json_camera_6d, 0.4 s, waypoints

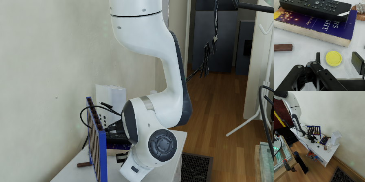R -13 227 922, -21 31 93, 97 -7 24, 58. Camera 524, 0 -95 -30
{"arm": {"position": [-0.013, 0.227, 0.922], "rotation": [-0.142, -0.949, 0.281, 0.967, -0.073, 0.243], "gripper": 0.058}}

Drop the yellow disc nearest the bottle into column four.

{"arm": {"position": [-0.016, 0.236, 0.937], "rotation": [-0.145, -0.949, 0.280, 0.967, -0.076, 0.244], "gripper": 0.058}}
